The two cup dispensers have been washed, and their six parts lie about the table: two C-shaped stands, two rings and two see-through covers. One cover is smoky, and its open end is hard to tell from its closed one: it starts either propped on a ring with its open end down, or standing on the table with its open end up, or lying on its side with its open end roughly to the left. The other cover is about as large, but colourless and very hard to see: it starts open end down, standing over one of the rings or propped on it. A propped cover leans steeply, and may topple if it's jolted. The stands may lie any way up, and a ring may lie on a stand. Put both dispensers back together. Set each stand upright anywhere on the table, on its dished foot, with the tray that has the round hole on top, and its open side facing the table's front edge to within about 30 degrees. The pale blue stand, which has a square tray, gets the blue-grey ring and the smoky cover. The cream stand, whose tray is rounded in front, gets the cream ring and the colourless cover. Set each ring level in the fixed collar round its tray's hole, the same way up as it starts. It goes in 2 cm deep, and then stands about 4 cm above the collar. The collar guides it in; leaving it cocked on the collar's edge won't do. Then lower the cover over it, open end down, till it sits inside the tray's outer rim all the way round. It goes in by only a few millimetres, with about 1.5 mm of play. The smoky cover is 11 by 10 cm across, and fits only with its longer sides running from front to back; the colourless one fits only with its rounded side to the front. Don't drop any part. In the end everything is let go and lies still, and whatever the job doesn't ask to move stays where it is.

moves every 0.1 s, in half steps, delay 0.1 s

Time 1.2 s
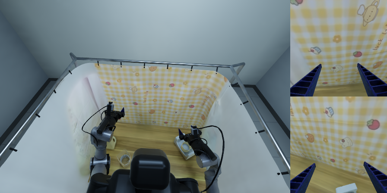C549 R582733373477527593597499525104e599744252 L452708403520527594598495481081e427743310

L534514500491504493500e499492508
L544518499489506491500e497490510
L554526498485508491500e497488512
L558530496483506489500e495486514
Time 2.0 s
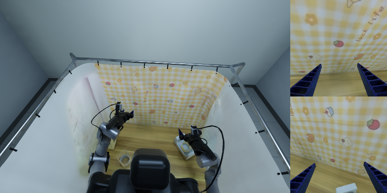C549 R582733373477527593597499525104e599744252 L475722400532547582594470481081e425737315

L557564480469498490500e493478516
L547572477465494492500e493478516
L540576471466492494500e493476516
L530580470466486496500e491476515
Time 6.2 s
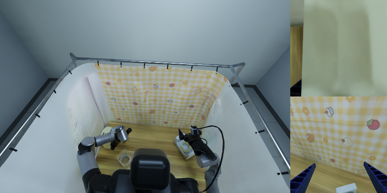C549 R582733373477527593597499525104e599744252 L426802366451587507516501599081e413712324

L492512503
L492514501
L496510498500502498460
L500504496500500498460
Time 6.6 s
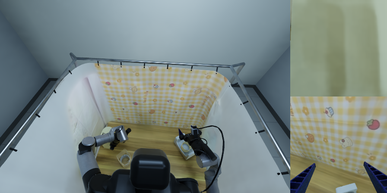C549 R582733373477527593597499525104e599744252 L425804366451587508516500599067e413712324

L500500498500500500461
L500500500500500500480
L500500500500500500481
L500500498500500500481
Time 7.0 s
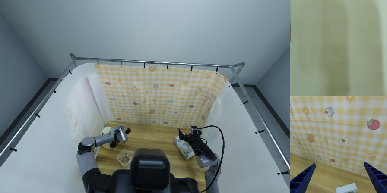C549 R582733373477527593597499525104e599744252 L425804366451587508516500599046e412712324

L500500500500500500481
hold
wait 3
R480502477497494510460 L508474499498500498490
R461506452493488518460 L516448501496498494490
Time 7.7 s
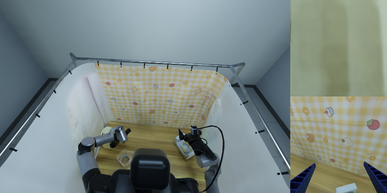C549 R580733372474527593596502527090e599744250 L425802365451587506515502599046e412711324

R465508452493490516460 L517442509500498494490
R467506458493490514477 L524444506497496492490
R463506456493486514489 L534442502491496489490
R463506454491486515500 L539434509491496487490e511452515
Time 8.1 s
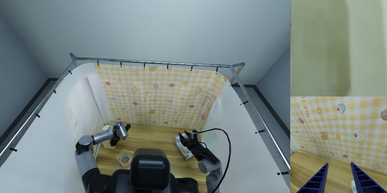C549 R570734361460528587592517536048e598743243 L432789365459591499513506599046e412704326

R480506471495492510500 L521458509495496492490e509460511
R478504473495490508500 L523462509495496492490
R466506466493486511500 L538456498489494489490
R463508460491484511500 L551442507491494485490
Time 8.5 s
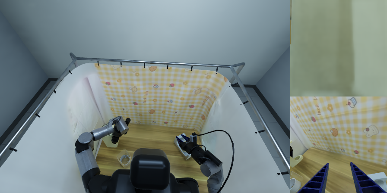C549 R565735355452528583587525542048e597742240 L437781365464593493509511599046e414699328

R476506474494490506500 L534462506495496490490e517466511
R478506475496488504500 L532464504493496488490e515464509
R468508468495482508500 L538454500489494485490
R470512466493480509500 L544446503489492481490
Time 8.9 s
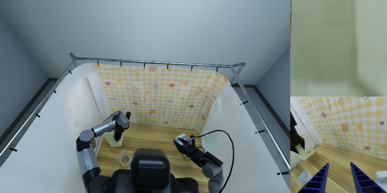C549 R558736349441528576580532551048e597741238 L446773365474596485507517598046e417693330

R470514464495476508500 L552448497486494477490
R467516460495472508500 L552450493486494473490e510470503
R478514473496480506500 L538464494491496481490e506470502
R482516473500478506500 L530466494491496481490
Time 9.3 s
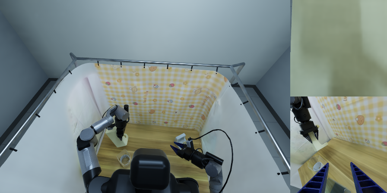C549 R552739340426527561567537564048e598741239 L457762362494596474508527596046e419690331

R477520461503470510500 L543462483484496471490
R479524459501468510500 L551456485484494465490
R479524461501468510500 L549456483484494467490
R489514479500482506500 L549458481484494467490e496488498
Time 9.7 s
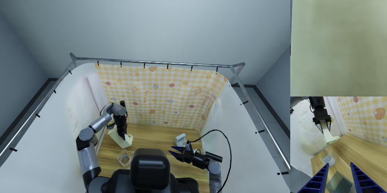C549 R547744332413521544549540578048e597742240 L467753358518591462513536592046e419689330

R500504496 L551460481484494465490e496490496
L545464481486496469490
L550466475486496467490
L552470471486498465490
